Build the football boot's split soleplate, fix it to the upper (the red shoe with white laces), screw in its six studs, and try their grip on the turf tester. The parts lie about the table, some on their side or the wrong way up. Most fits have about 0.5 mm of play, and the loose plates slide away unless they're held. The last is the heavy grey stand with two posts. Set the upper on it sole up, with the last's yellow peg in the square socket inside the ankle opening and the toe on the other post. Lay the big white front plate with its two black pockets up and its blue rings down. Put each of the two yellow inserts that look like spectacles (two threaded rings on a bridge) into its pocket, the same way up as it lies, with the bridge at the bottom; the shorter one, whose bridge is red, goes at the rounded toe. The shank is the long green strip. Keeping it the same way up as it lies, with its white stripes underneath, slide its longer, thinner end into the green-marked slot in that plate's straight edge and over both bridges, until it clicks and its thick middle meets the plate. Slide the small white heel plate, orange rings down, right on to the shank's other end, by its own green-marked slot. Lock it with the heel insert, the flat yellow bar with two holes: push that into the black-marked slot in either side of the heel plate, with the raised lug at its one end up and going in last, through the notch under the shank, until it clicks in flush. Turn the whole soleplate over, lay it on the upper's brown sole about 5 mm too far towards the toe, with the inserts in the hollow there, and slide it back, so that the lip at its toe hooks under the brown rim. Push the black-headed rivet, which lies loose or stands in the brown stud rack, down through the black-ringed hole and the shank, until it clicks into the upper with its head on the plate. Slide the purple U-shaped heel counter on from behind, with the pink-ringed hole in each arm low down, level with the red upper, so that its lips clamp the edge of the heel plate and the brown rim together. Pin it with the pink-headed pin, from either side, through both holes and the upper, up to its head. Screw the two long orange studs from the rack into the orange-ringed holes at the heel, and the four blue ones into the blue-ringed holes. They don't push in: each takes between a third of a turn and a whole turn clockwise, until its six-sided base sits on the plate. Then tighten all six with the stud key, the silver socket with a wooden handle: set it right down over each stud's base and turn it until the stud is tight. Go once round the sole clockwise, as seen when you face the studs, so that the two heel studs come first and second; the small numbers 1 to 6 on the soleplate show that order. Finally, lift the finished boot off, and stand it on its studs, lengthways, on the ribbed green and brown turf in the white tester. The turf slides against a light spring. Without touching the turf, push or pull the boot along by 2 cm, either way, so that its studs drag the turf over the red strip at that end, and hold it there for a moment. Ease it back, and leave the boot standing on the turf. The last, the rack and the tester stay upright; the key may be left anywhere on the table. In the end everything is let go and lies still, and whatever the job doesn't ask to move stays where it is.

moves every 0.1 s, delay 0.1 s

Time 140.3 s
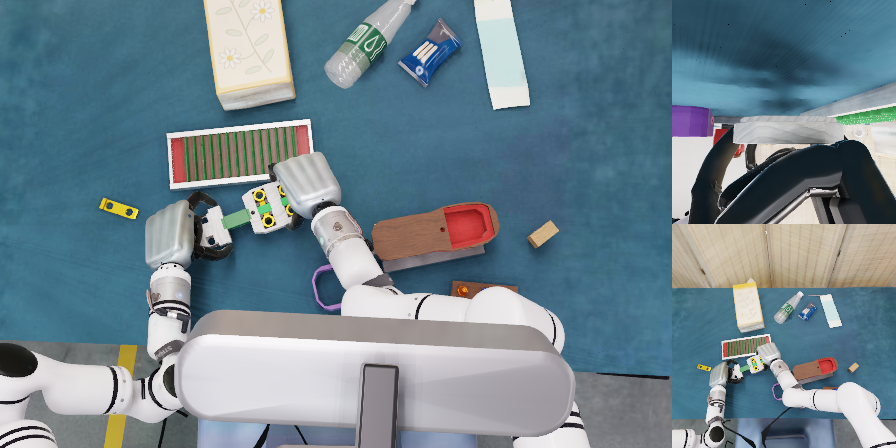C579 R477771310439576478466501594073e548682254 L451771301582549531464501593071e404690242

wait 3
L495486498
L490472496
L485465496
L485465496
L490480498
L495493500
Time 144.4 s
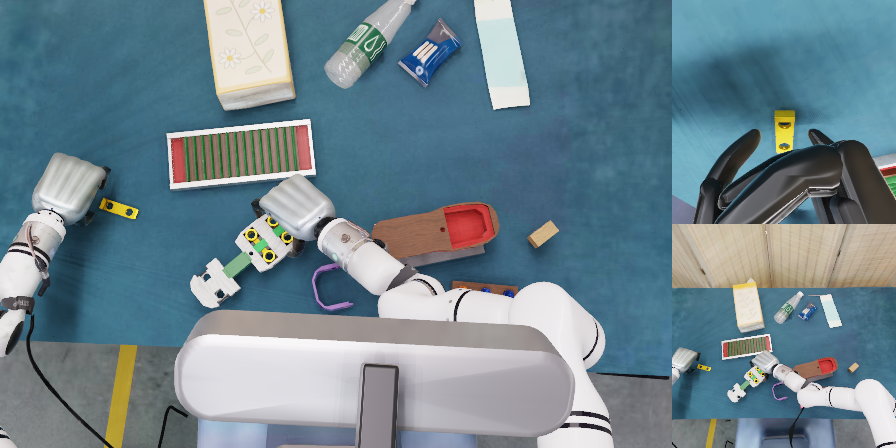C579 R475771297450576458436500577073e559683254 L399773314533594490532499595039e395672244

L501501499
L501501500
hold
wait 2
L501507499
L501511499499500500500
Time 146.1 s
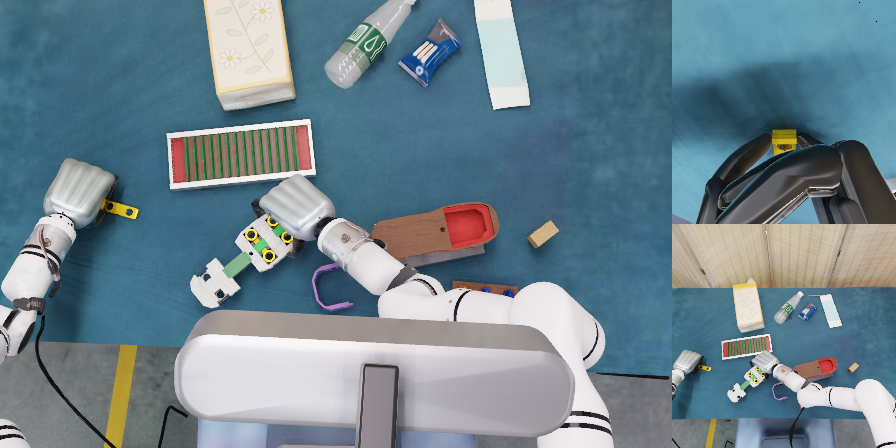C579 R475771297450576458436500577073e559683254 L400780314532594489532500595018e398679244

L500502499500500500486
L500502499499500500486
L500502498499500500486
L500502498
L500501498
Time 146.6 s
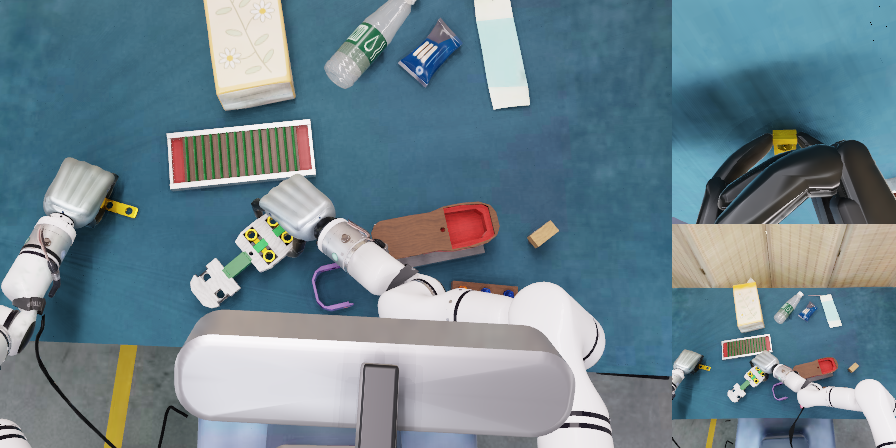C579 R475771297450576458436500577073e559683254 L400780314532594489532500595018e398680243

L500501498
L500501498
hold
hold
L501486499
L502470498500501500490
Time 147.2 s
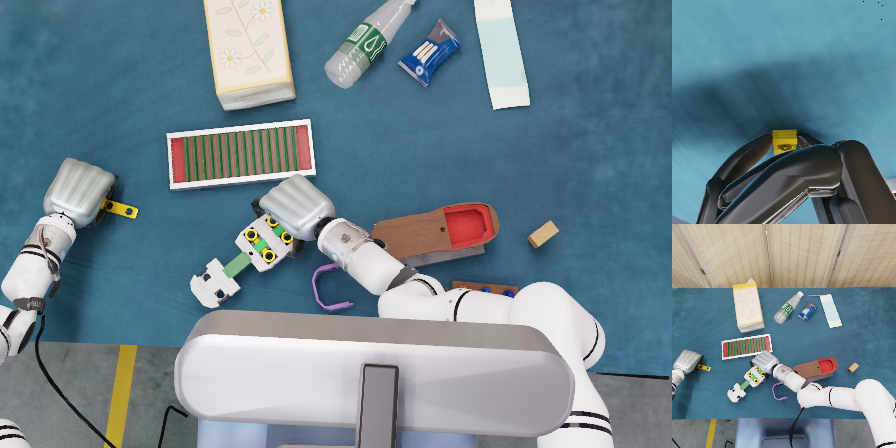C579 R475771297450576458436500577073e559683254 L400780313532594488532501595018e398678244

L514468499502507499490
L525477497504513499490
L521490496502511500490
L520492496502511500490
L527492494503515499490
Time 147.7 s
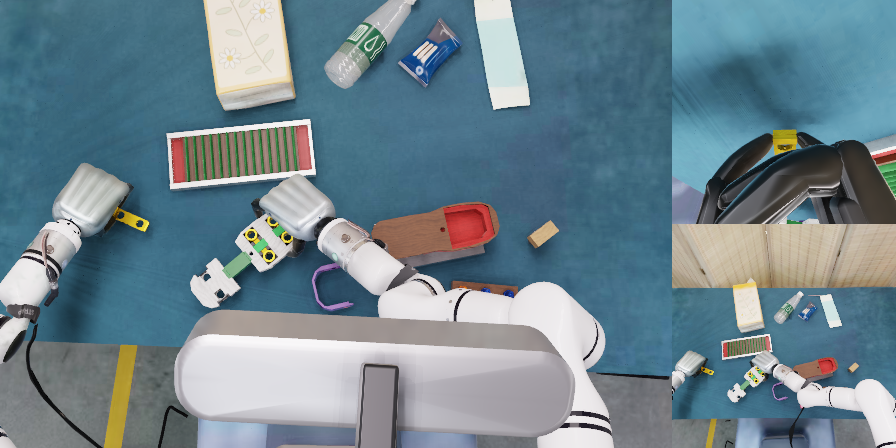C579 R475771297450576458436500577073e559683254 L408773308530594483546502589018e395669246

L522494495503511499490
L522495495502511500490
L530494492502515499490
L524493496502512499490
L520495496502509499490
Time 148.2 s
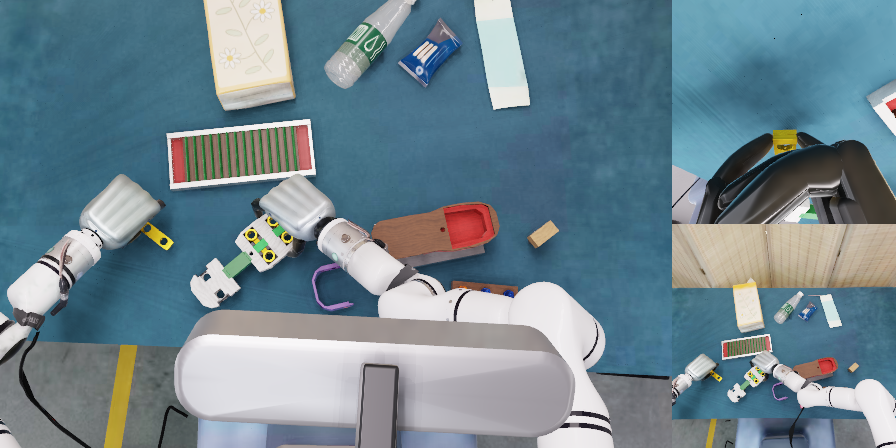C579 R475771297450576458436500577073e559683254 L420772302526594477565501576018e397668247

L521495496502510499490
L522495495502511499490
L516495498502508499490
L513495498502505499490
L511496498502503499490
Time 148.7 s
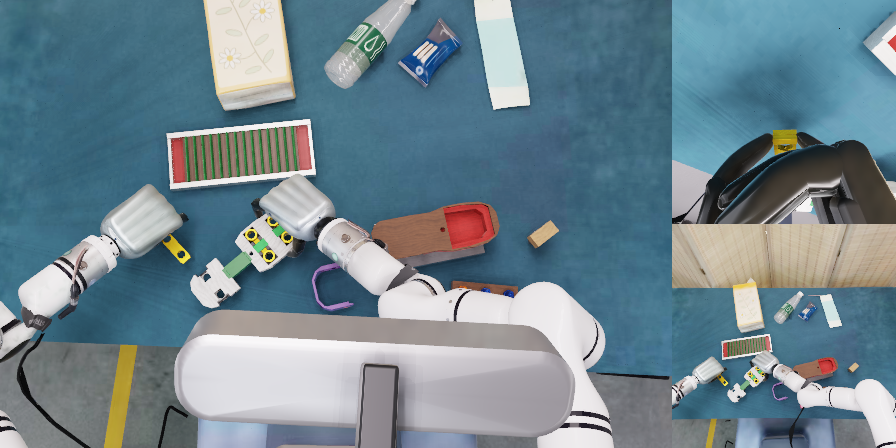C579 R475771297450576458436500577073e559683254 L428771299522594474575501566018e399668249

L510496498502502499490
L508496500
L508495501502501498490
L507495502
L507495501502502499490
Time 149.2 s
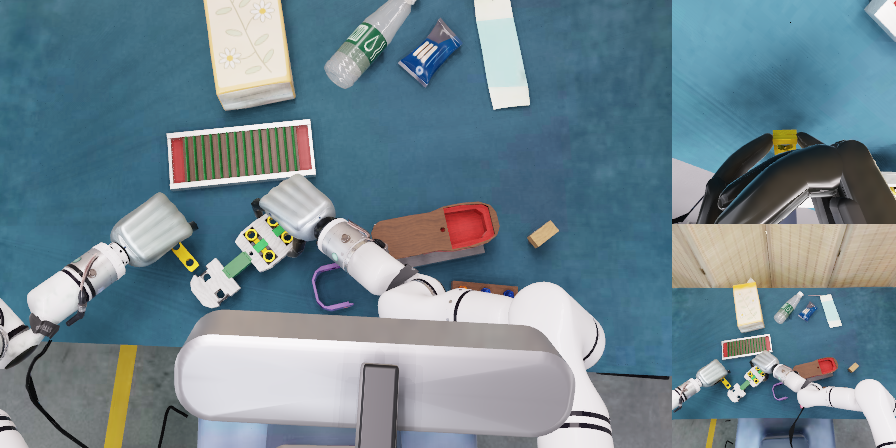C579 R475771297450576458436500577073e559683254 L432772295522594474577500563018e399668249

L506496501
L504495503
L503495504
L502495505
L501495506
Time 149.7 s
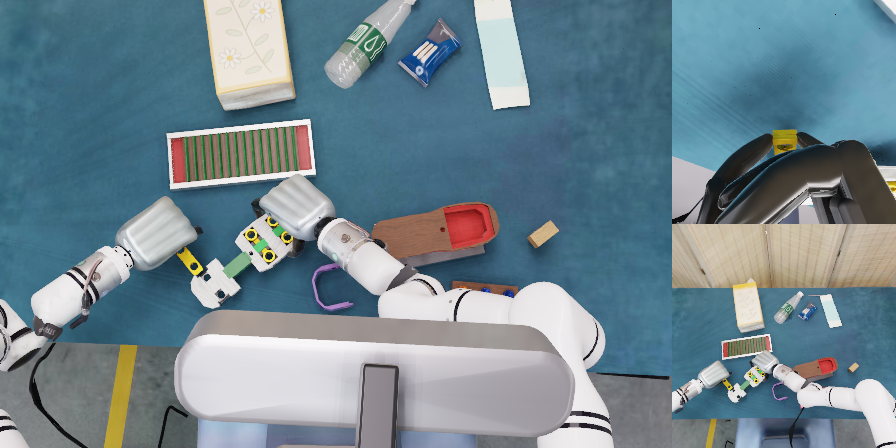C579 R475771297450576458436500577073e559683254 L433772294521594473578500562018e399668249

L500495506
L500495506
L500496505
L500498503
hold
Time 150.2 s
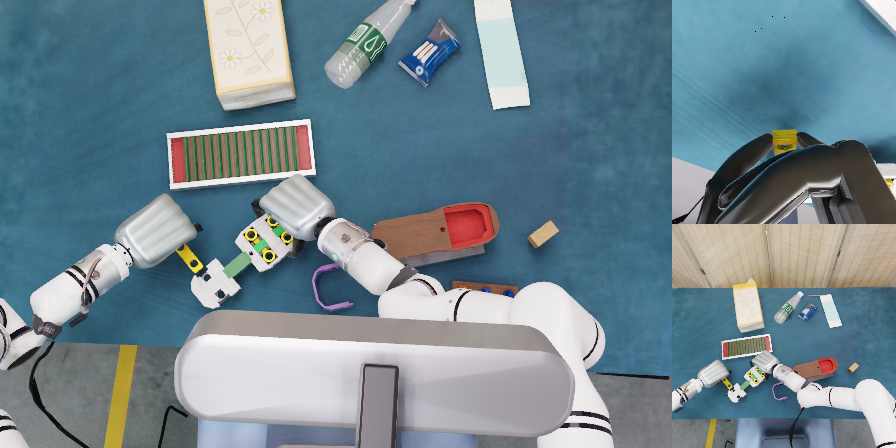C579 R475771297450576458436500577073e559683254 L434771295522594474578499562018e399668249

hold
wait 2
L502500497
L504500495
L505500494501500500490
L504500494
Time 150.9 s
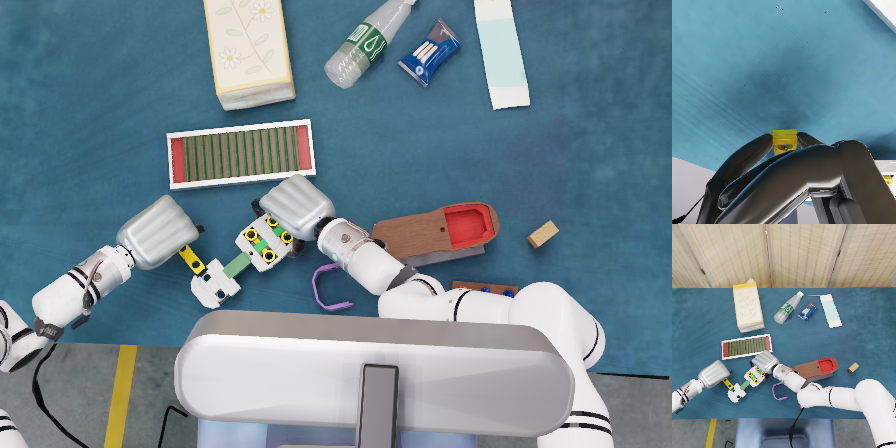C579 R475771297450576458436500577073e559683254 L435771294522594475578498562018e399668249

L503502495
L501503498
L501504499
L501505499
L501504499
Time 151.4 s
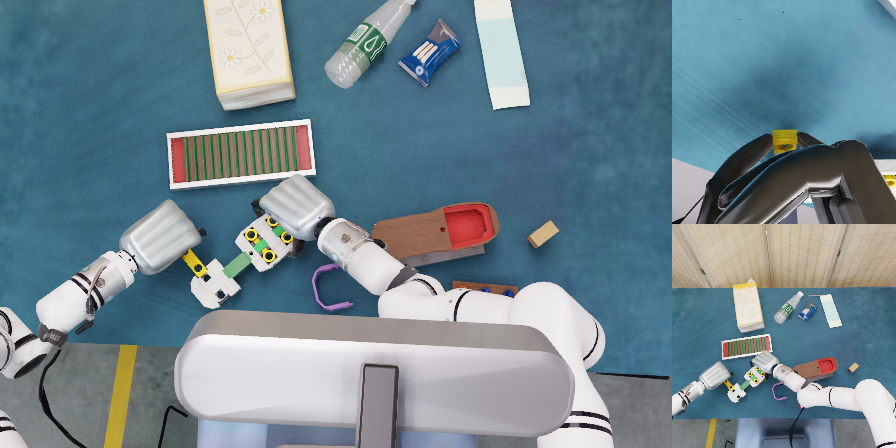C579 R475771297450576458436500577073e559683254 L435772293522595476578498562018e399668249

L501502499
L502500497
L504500496
L504499495
L503499496
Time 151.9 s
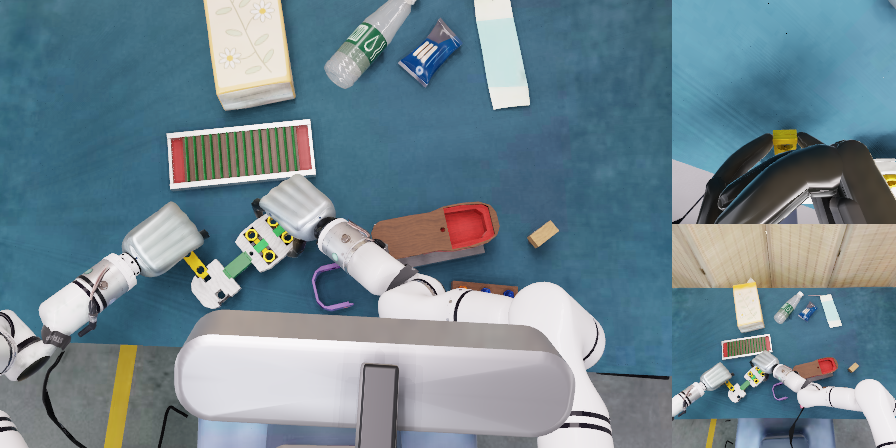C579 R475771297450576458436500577073e559683254 L436772292522595476578498562018e399669249

L503499496
L503499497
L501500498
hold
hold
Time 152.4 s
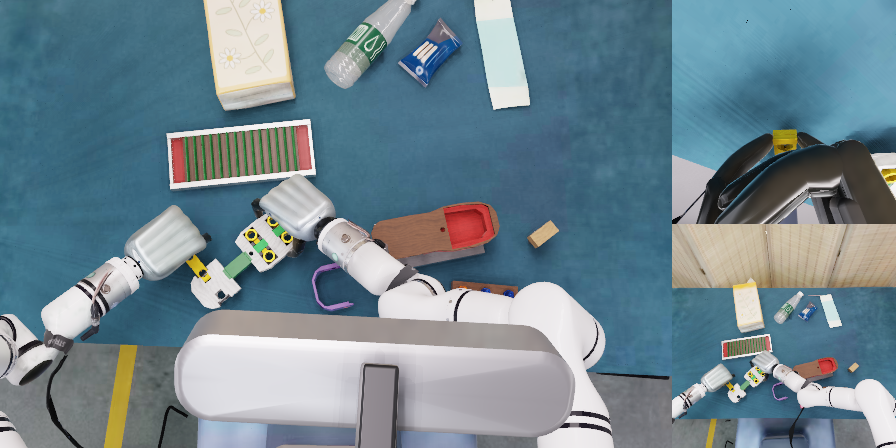C579 R475771297450576458436500577073e559683254 L437772291522595476578498562018e398668249

hold
L501500499501499500490
L501501499
L504501497
L505500496
L506500494
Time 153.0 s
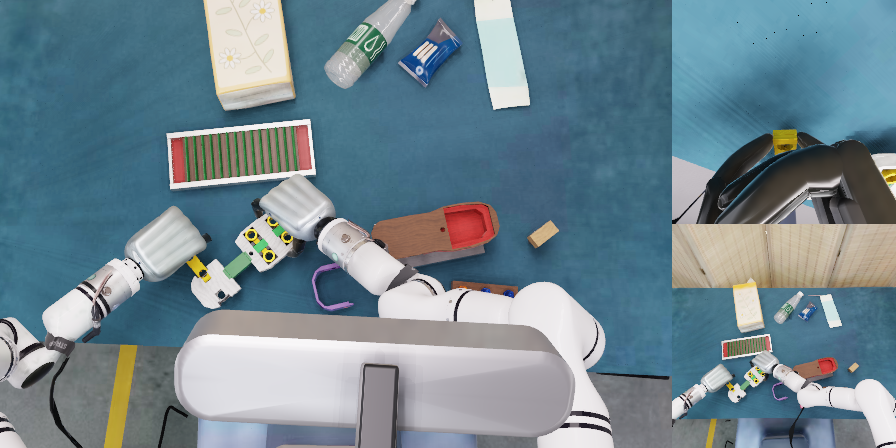C579 R475771297450576458436500577073e559683254 L437772291522595477578497563018e398669248

L507500493
L508500492
L509500491
L505500495
L503501496
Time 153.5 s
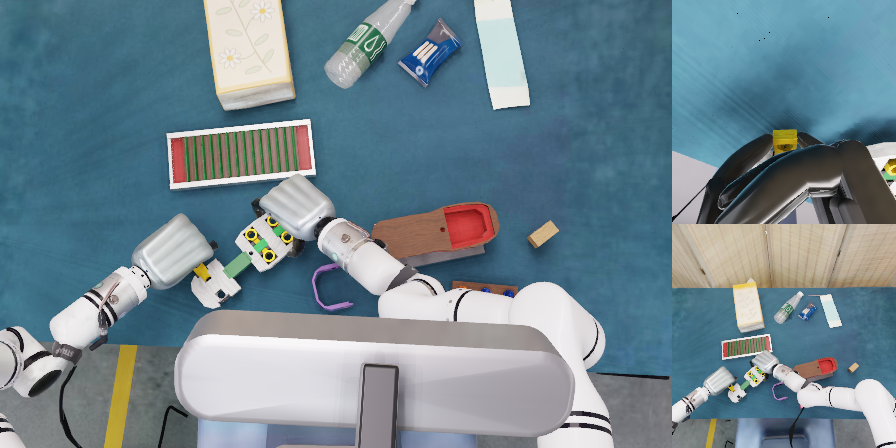C579 R475771297450576458436500577073e559683254 L440772288522595477578497563018e398668248

L504501494
L505501494
L505501494
L504501494
L505500494
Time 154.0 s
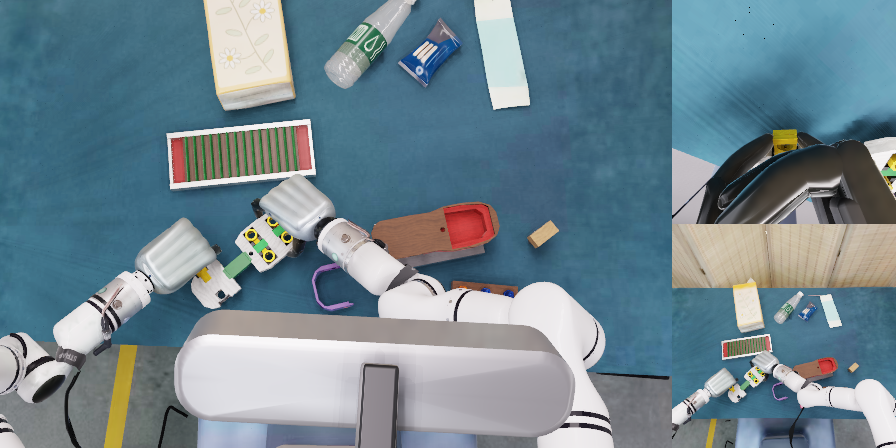C579 R475771297450576458436500577073e559683254 L441772286522595477578497563018e398669248

L502500497
hold
hold
hold
L500500499500499500514
hold
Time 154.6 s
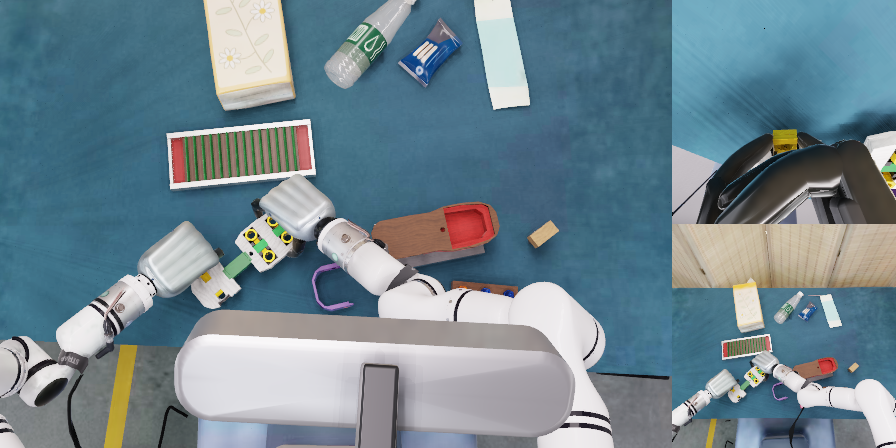C579 R475771297450576458436500577073e559683254 L442772285522595477578497563018e398669248

L500500500500500500511
L500499500
hold
hold
L496500505
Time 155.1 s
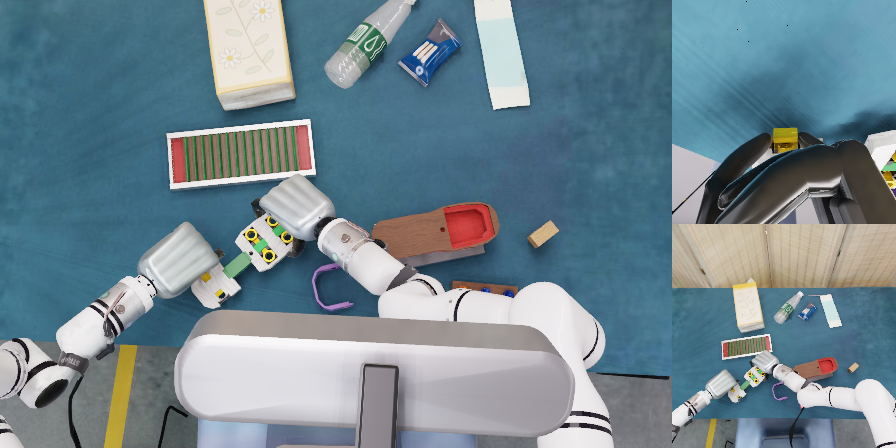C579 R475771297450576458436500577073e559683254 L442772285522595477577497563020e397669247

L493500508
L491500509
L494500507
L495500505
L496502503496500496490
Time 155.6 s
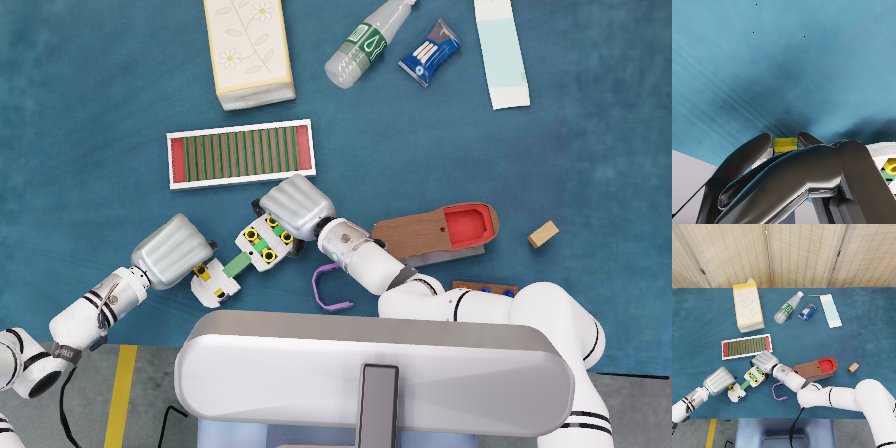C579 R475771297450576458436500577073e559683254 L440771288523595477577497563020e398669248

L497505501492499492490
L497506502492500492482
L499507500491501492486
L499505500495501496500
L500503500
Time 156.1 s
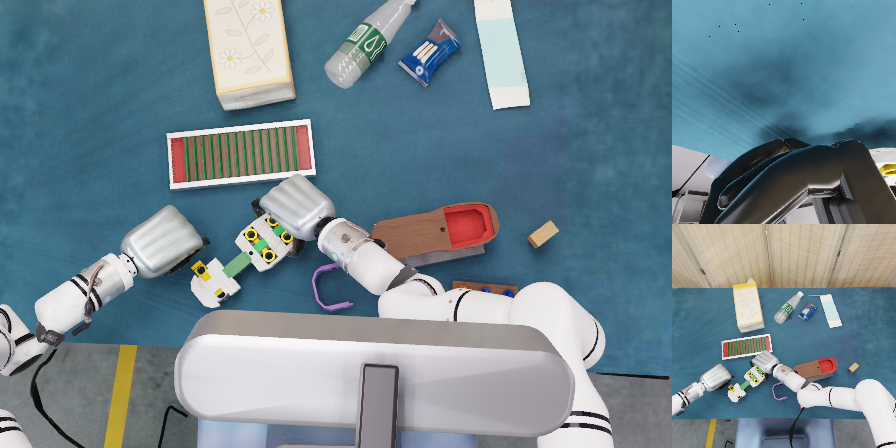C579 R475771297450576458436500577073e559683254 L438773289535587465576496565000e399672248

L502501499
hold
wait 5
L502500498
L504500496
L505499495
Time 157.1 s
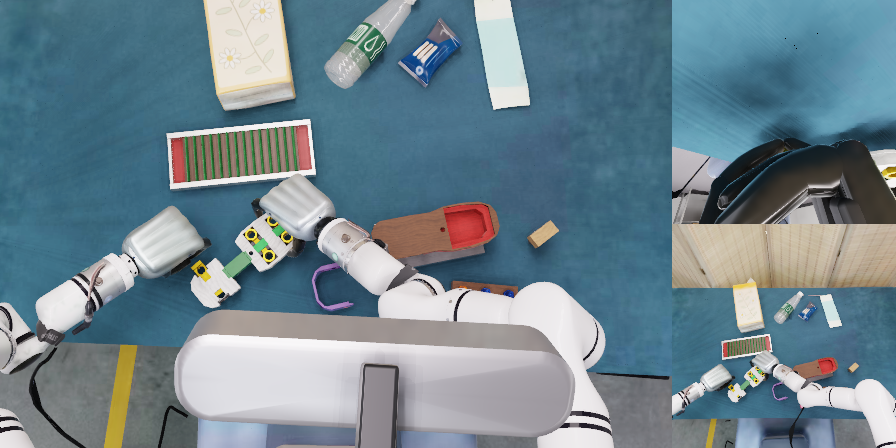C579 R475771297450576458436500577073e559683254 L439774288535586464576496564000e400672248

L504498497
L504498497500500500500
L504499497
L505499496
L505499496
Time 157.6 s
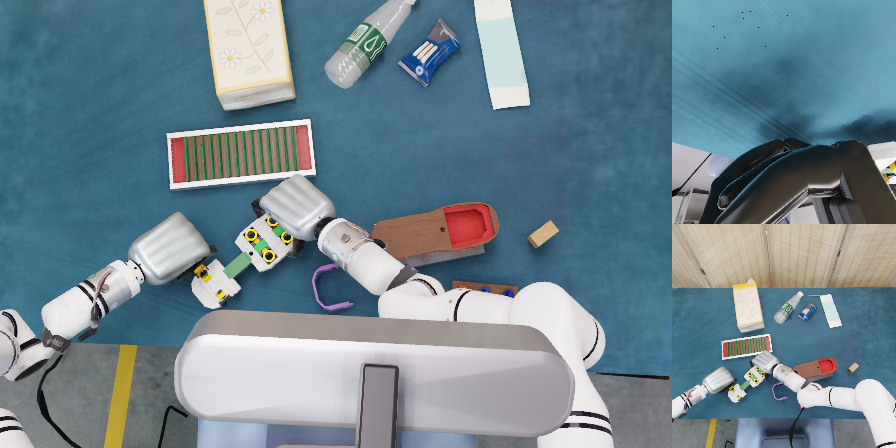C579 R475771297450576458436500577073e559683254 L441774286534587464577496564000e400672249

L505499496500500500500
L505499497
L503499499
L502499499
L499498503
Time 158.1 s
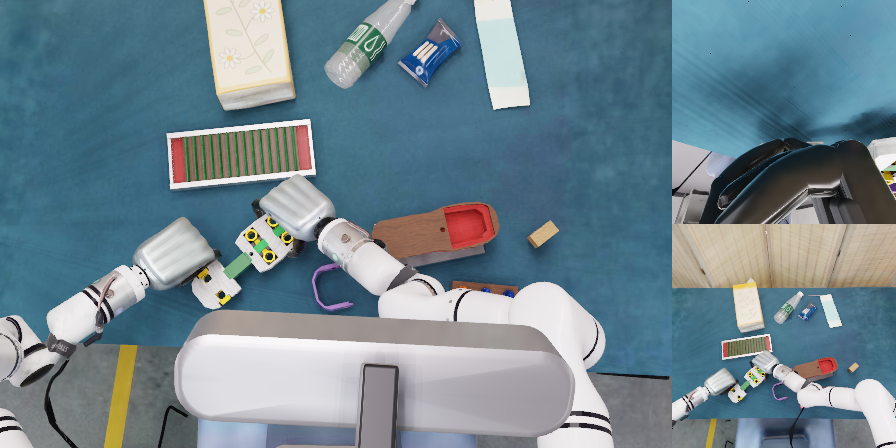C579 R475771297450576458436500577073e559683254 L443774284534587464577497564000e400671249

L496498506
L494499508
L495500505
L497500503
L497500504
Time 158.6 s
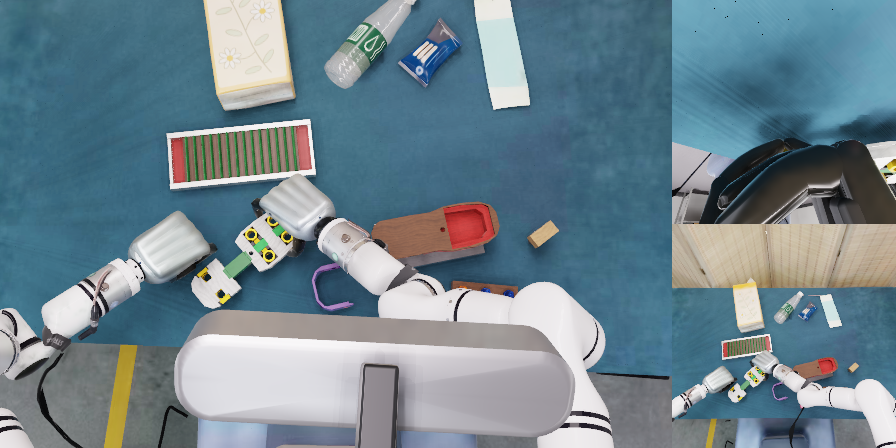C579 R475771297450576458436500577073e559683254 L441773286534587464577496564000e400671249

L495500506
L495500506
L496500503
L499500501
hold
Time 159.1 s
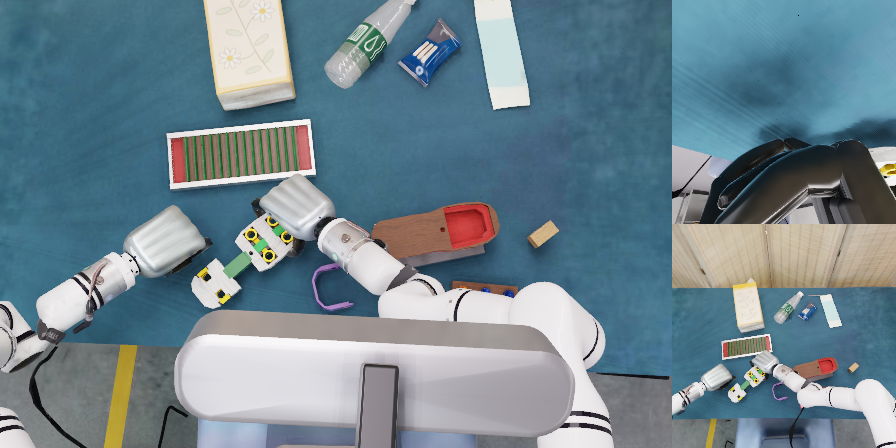C579 R475771297450576458436500577073e559681254 L439773289534587464577496564000e400671249

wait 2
R510488496500494495490 L495490507502502499500
R521476493501488490490 L491480515504504499500
R527471496502487488490 L502477509509508500514
R526473495502487488490 L518480495512511499507
R517483495501491492490 L519488490507507498500
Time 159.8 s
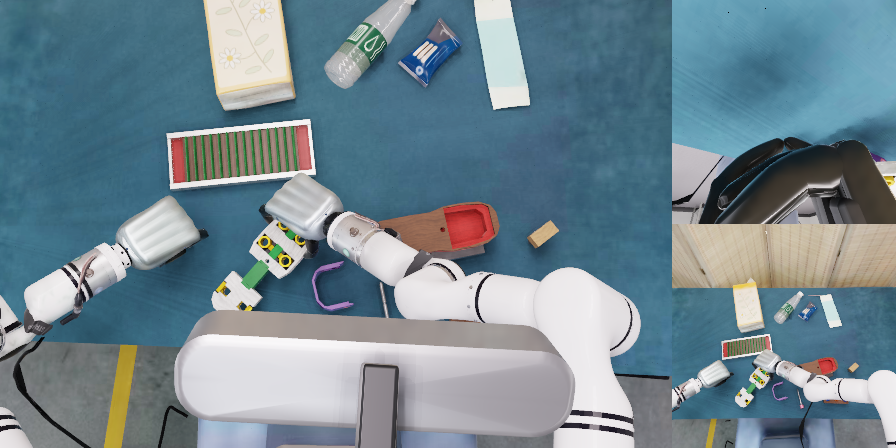C579 R482762294467581452426509566073e563668257 L440767291532589468582490556003e400669249

R517482496501492492490 L518488492508507498505
R522479493501489489490 L522485490512510498505
R517482497502491492490 L519488491508507497500
R518482497502491492490 L519488490507507497507
R521478491501488489490 L523485489511510498507
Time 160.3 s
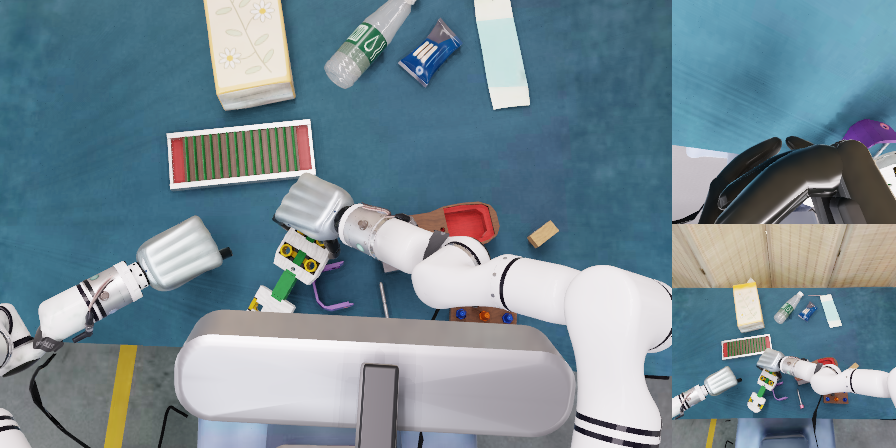C579 R490753292485585450419518555073e565652258 L449761286532592477588480543004e399669249

R515481497501491492490 L520488491508508498505
R516481497501491493490 L520488491508508498507
R522478492501489490490 L524485489511510498507
R517482496502492492490 L521488490508508497505
R506493499501496497490 L521488491508508498508
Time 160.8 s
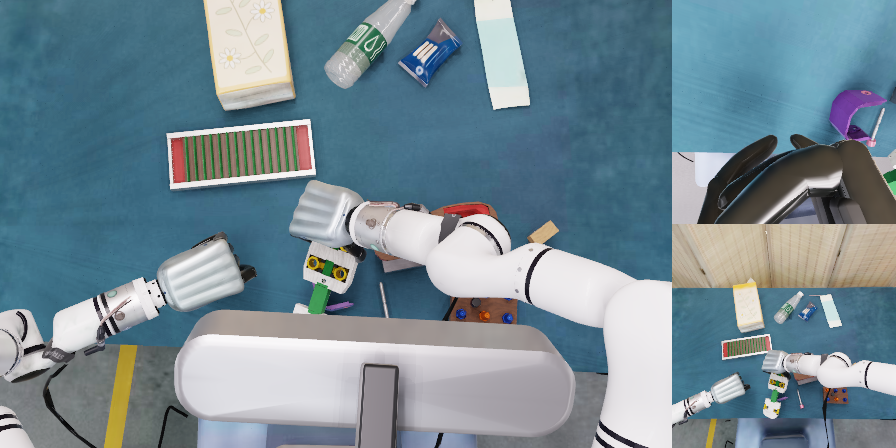C579 R499742287510586450414532539073e568640254 L460754281531594490593471522011e400669250

R502500500 L525485489512511498508
R502501501 L520488491507508497505e500501500
L519489491507507498508
L523486490512510499508
L518488492508508498506
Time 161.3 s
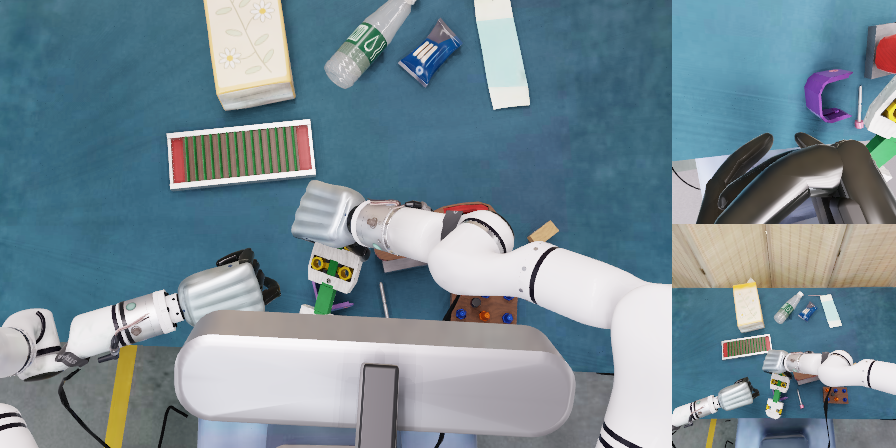C579 R500741287512586450413533537073e568639254 L470749276533594501594467501018e402670251

L519488492508508498508
L524486489512510498507
L520488490507507498505
L516490492506506498508
L516490494508507499508
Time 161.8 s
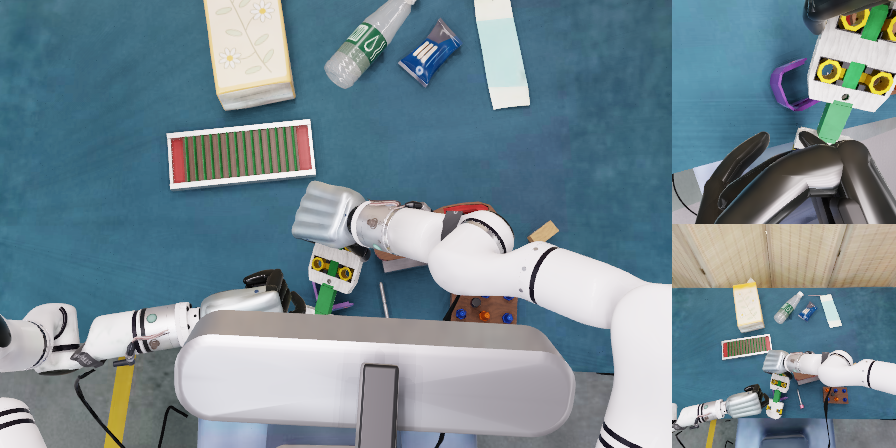C579 R501741287512586450413534537073e568639254 L480743271537592510592465482025e405670253

L517490493507507498506
L513492494505505499500
L511496496504504499505
L510499498504504499505
L509501499504503499500
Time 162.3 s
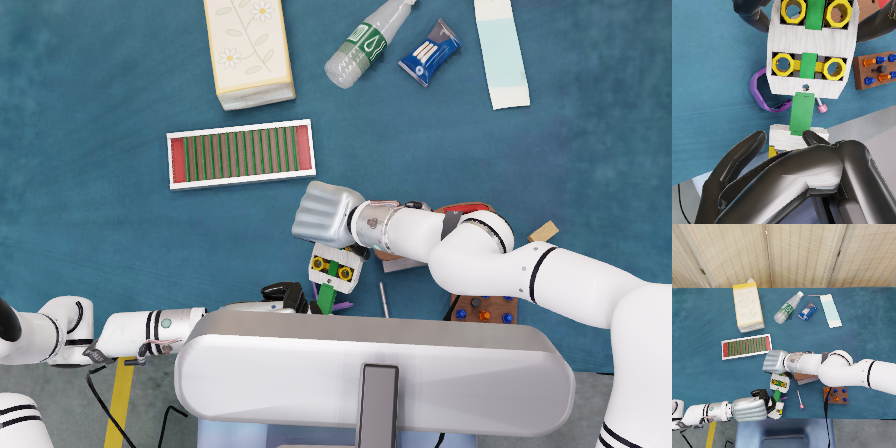C579 R501741287512586450413534537073e568639254 L486740268540590516589466470030e407669255

L509501499503502500500
L508501499502502500500
L508500498502502499500
L507500499503502499500
L505500499
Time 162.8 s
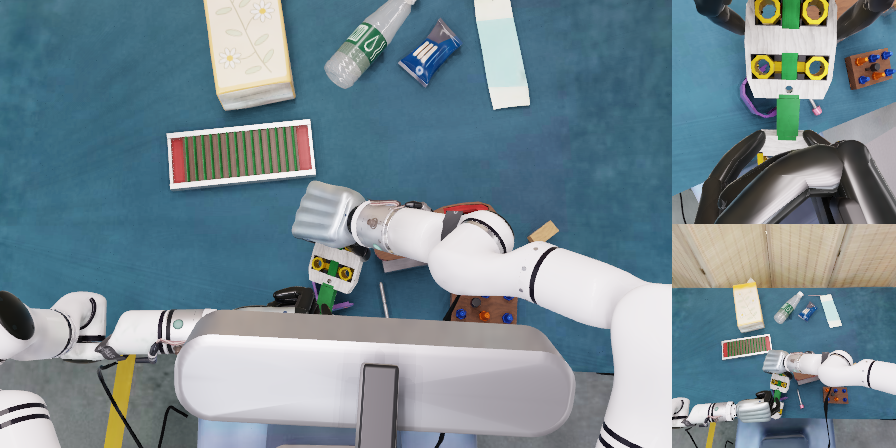C579 R501741287512586450413534537073e568639254 L490740267542589519587466465030e410671255

L502500500
hold
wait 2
L503506504
L505512506499501500500
L505512506
